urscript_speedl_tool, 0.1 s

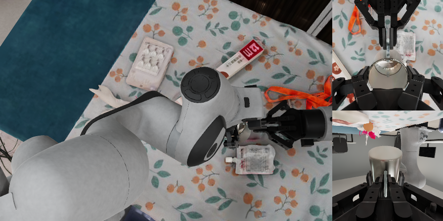R 234 920 221, -100 0 -3, 3 0 -100, 7. L 170 908 219, 34 94 1, 3 0 -100, 64. Camera 1091, 0 96 27, 100 0 0

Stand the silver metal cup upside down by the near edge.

speedl(in_tool([0.001, 0.007, 0.006, 0.01, -0.02, -0.02]), a=5) # right
rq_move(255) # right
speedl(in_tool([-0.005, -0.013, 0.000, -0.01, 0.00, -0.06]), a=5) # left
rq_move(182) # left
